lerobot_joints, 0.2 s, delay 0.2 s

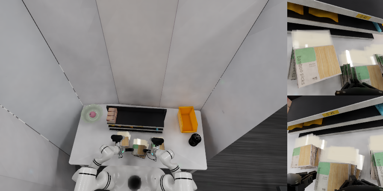R joints -1 121 -118 -118 -158 -81 213, 268 -52 100, 31 40 -86, 9 -91 -39, 0. L joints -4 -115 117 117 151 79 -213, 271 63 99, 30 -42 -86, -16 -91 39, 0. Camera -99 -35 1416, 56 2 -83, 5 -100 1
{"right_j1.pos": -0.8, "right_j2.pos": 121.2, "right_j3.pos": -118.4, "right_j4.pos": -118.3, "right_j5.pos": -157.9, "right_j6.pos": -80.9, "right_j7.pos": 213.3, "right_grip.pos": 0, "left_j1.pos": -3.7, "left_j2.pos": -114.9, "left_j3.pos": 116.9, "left_j4.pos": 117.3, "left_j5.pos": 150.7, "left_j6.pos": 79.0, "left_j7.pos": -212.7, "left_grip.pos": 0}

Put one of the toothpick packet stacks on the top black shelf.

{"right_j1.pos": 6.4, "right_j2.pos": 118.4, "right_j3.pos": -118.7, "right_j4.pos": -122.3, "right_j5.pos": -155.7, "right_j6.pos": -85.4, "right_j7.pos": 221.4, "right_grip.pos": 0, "left_j1.pos": -9.0, "left_j2.pos": -113.6, "left_j3.pos": 115.5, "left_j4.pos": 121.4, "left_j5.pos": 148.7, "left_j6.pos": 84.2, "left_j7.pos": -217.7, "left_grip.pos": 0}
